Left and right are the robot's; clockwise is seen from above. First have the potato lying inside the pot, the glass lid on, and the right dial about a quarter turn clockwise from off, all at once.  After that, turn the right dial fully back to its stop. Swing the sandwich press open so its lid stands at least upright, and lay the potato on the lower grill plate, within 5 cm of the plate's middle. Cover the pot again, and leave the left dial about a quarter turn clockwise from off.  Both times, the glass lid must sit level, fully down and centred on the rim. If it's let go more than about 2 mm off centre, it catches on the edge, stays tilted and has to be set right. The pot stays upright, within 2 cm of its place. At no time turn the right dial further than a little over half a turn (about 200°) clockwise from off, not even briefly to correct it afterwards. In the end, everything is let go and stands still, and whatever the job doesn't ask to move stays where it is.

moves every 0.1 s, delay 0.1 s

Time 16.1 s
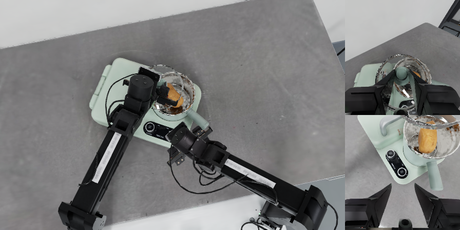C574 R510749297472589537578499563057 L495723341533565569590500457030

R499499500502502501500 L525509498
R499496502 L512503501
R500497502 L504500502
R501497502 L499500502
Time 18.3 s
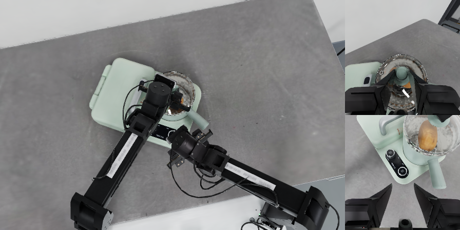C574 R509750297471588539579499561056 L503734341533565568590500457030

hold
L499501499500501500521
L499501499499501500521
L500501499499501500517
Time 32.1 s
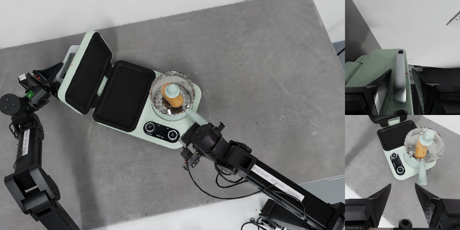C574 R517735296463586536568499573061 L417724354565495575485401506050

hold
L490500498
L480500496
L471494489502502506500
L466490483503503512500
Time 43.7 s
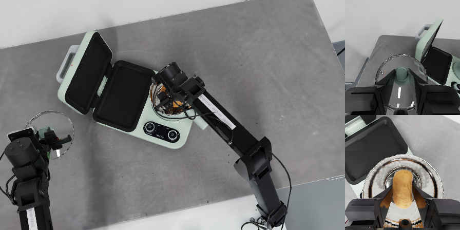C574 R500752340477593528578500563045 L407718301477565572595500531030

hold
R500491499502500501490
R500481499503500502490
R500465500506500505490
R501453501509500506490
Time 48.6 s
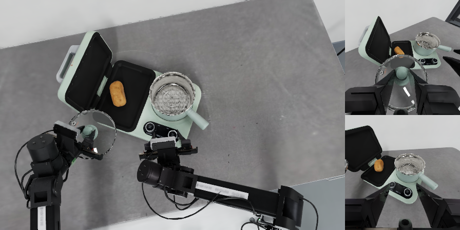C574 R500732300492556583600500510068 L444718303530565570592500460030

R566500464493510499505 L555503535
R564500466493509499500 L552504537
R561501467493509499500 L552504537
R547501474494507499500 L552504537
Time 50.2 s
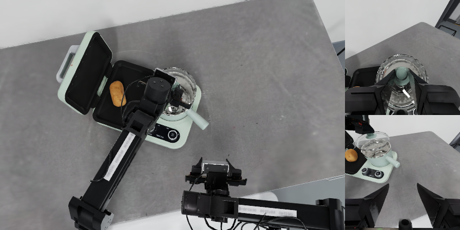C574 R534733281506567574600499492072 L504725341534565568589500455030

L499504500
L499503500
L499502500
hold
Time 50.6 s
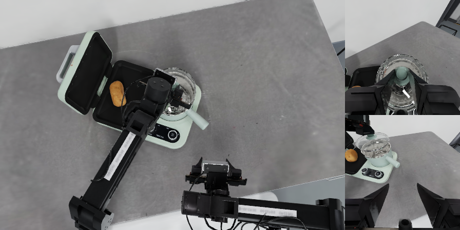C574 R534732281506567574600499492072 L503726341534565568590500456030

hold
L499508500
L498515500
L498515500
L499507502
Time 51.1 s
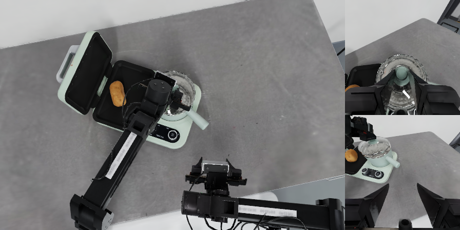C574 R534732281506567574600499492072 L503732340533567566590500456030

L499500503503500499490
L499501502
L499502501
L499502501
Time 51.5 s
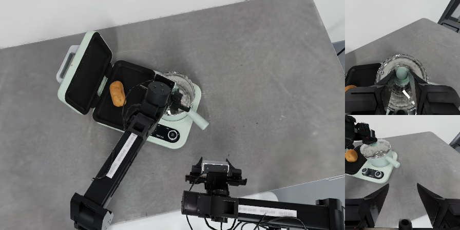C574 R534732281506567574600499492072 L503734340533566568590500456030

hold
hold
hold
hold
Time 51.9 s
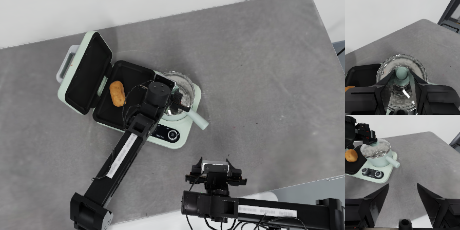C574 R534732281506567574600499492072 L503734341534565568590500456030

L499501499500500500521
L499501499499500500521
L499501499499500500517
L499503499
L500505498
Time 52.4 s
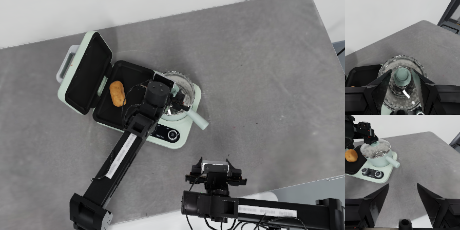C574 R534732281506567574600499492072 L503733341534564569590500456049

L500503498
L500503499
L500502499
hold
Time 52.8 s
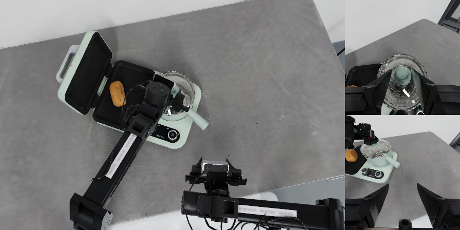C574 R534732281506567574600499492072 L502734341533565568590500456049

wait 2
L499493496
L497486492
L490479480499495500506
L485476469499490500506
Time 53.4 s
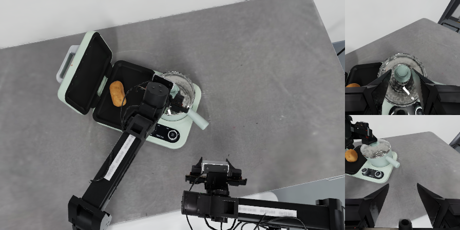C574 R534732281506567574600499492072 L501732338533566568590500457051

L479494458496481501500
L474513453494474501500
L472530453494471501500
L473534456495471501500
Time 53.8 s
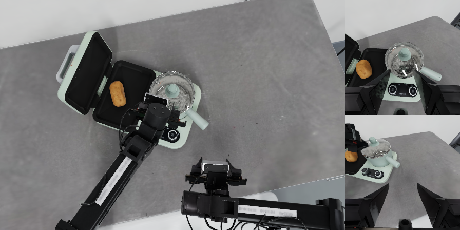C574 R534732281506567574600499492072 L494732322515570569598500479055

L477534465497475500500
L480534471498478500500
L485526480499484500500
L490517486500488499500
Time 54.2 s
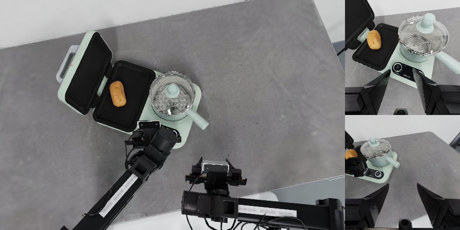C574 R534732281506567574600499492072 L486747307494575565600502507055

L495505495502493499500
L498499499502497500500
L499496501
L499496501
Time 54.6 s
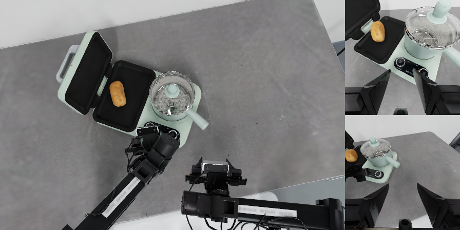C574 R534732281506567574600499492072 L484750305490576565599501514055

L498496501
L498496501
L499497500
hold
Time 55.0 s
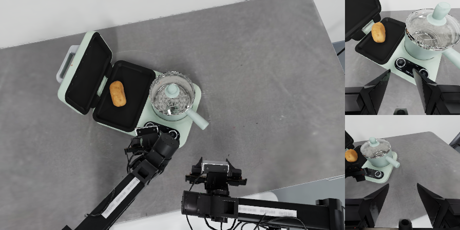C574 R534732281506567574600499492072 L484750305490575565599501515055

hold
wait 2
L499506504
L498511509
L497519515500500500494
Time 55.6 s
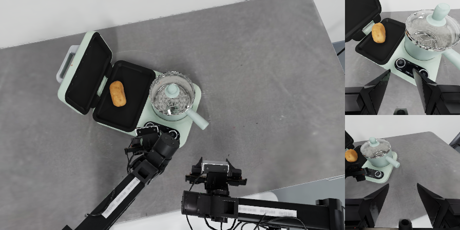C574 R534732281506567574600499492072 L484750306489575566599501515055

L497524519500500500494
L498522517
L499517514
L501512512
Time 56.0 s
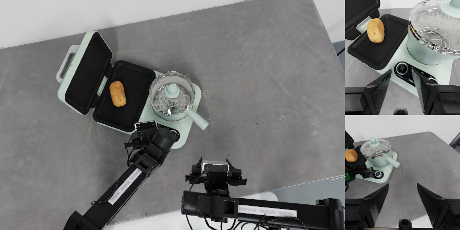C574 R534732281506567574600499492072 L482758312488574566599502517049

L501511510
L501507506
L501503502
L501502501
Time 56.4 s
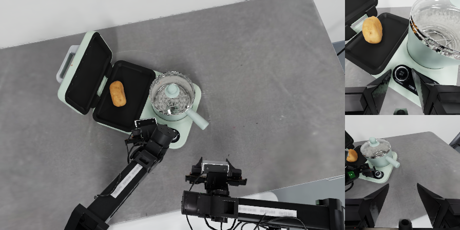C574 R534732281506567574600499492072 L482761315488574566599501517049

L501502500
L501502500499501499460
L501502500499501499460
L501501500499501499465
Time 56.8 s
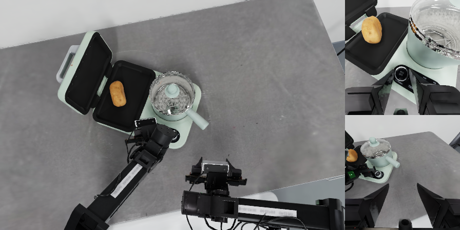C574 R534732281506567574600499492072 L482761315488574566599501516034

L501501500499501499468
L501501500499501499468
L500501501500501500468
L501501501500507500490
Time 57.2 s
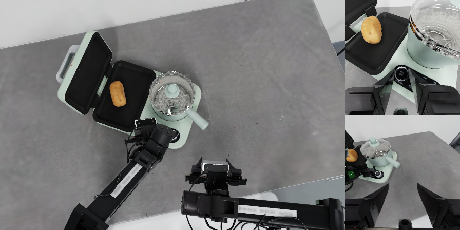C574 R534732281506567574600499492072 L482761315489575566599501516033

L501501501500513500490
L502501501500522500490
L502501500500527500490
L504500500500530500490
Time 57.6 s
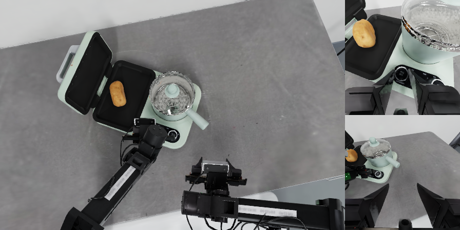C574 R534732281506567574600499492072 L482761315502575567600501496033

L504501499500531500490
L504501499500531500490
L504500499500531500490
L503500499500530500490
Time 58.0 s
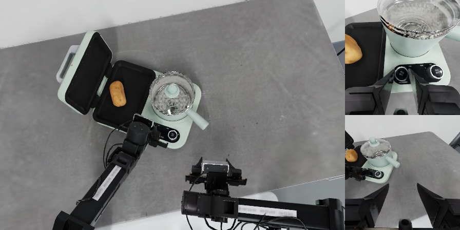C574 R534732281506567574600499492072 L483761314527575560591501458033

L503501499500530500490
L502501499500530500490
L502501499500530500490
L501501499500529500490
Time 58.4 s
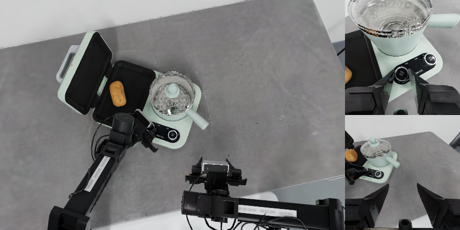C574 R534732281506567574600499492072 L484761314549575544567500426033

L501501499501529500490
L500501499501529500490
L500501499501529500490
L499501500501524500490
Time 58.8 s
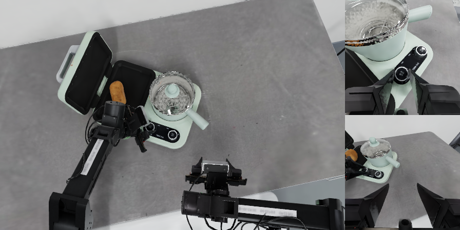C574 R534732281506567574600499492072 L484761313563575522534498406033

L499501500502518500490
L499501501502510501490
L499501501501504501490
L499501502501501501518
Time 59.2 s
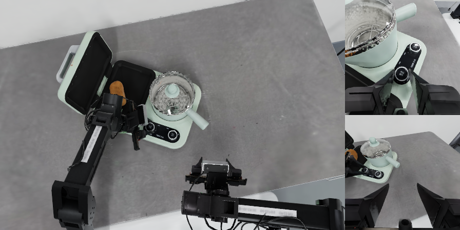C574 R534732281506567574600499492072 L484761313566574509515498401033

L499501502501500501518
L499501501501500501515
L500502498
L500501498
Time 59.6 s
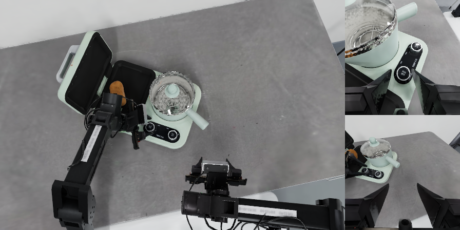C574 R534732281506567574600499492072 L484761314566574510515500401049

hold
hold
hold
hold
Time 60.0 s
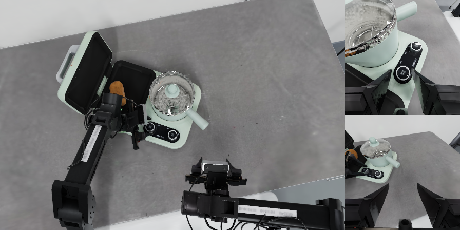C574 R534732281506567574600499492072 L484762313566575509515499401049

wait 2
L495495499
L491489498
L480478496
L473470494
L469468488500500499515
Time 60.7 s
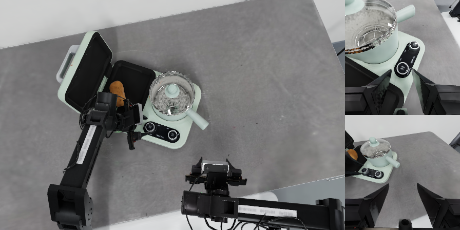C574 R534732281506567574600499492072 L479756313565575510515500401049

L471470482499501499515
L478477483499501499514
L485483487499501498507
L494492492
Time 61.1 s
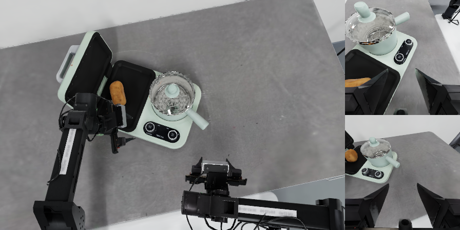C574 R534732281506567574600499492072 L469746308565576510515500401068

L498496496
L501498499
L501497500
L501497500
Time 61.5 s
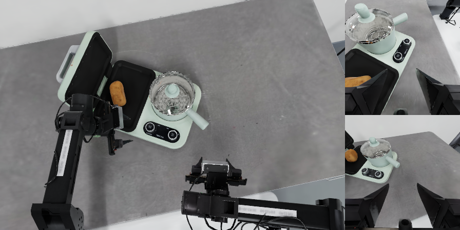C574 R534732281506567574600499492072 L467745307565575509515500401070

L501498499
hold
hold
hold
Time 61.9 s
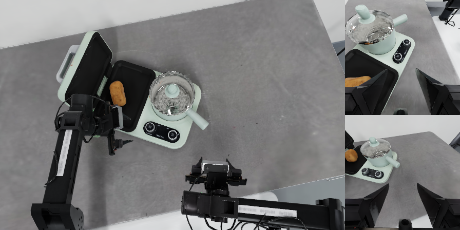C574 R534732281506567574600499492072 L468745307566575509515499401070

hold
hold
hold
hold
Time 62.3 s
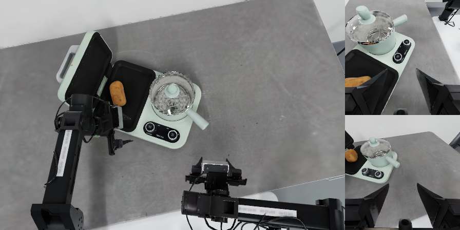C574 R534732281506567574600499492072 L468745307566574509515499401070

hold
hold
hold
hold
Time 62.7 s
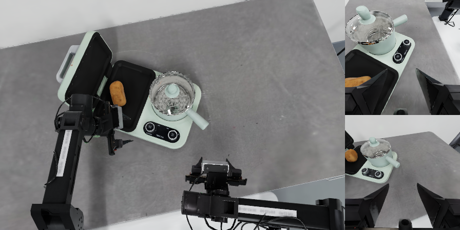C574 R534732281506567574600499492072 L468745307566574509515499401070

hold
hold
hold
hold
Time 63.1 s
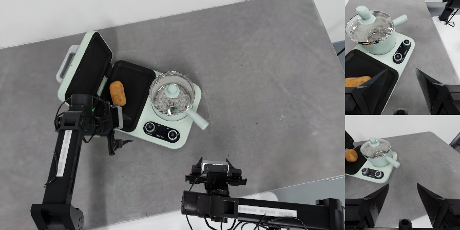C574 R534732281506567574600499492072 L468745307566574509515499401070

done
